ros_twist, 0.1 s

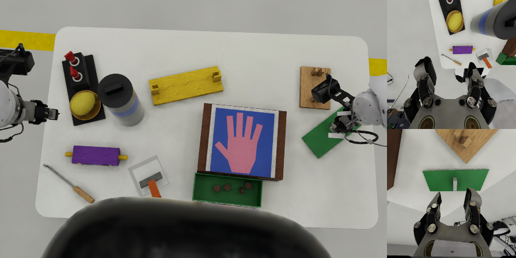R 429 -404 80, 0 -1 -100, 65 -76 0, 57. L 344 357 291, 18 0 -98, 1 -100 0, 77. Camera 170 -9 1092, 20 2 -98, 8 -100 0

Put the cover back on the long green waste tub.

right_twist: {linear: {x: 0.014, y: -0.021, z: -0.008}, angular: {x: 0.03, y: -0.09, z: 0.01}}
right_gripper: {position: 0.057}
left_twist: {linear: {x: 0.000, y: 0.000, z: 0.000}, angular: {x: 0.00, y: 0.00, z: 0.00}}
left_gripper: {position: 0.078}
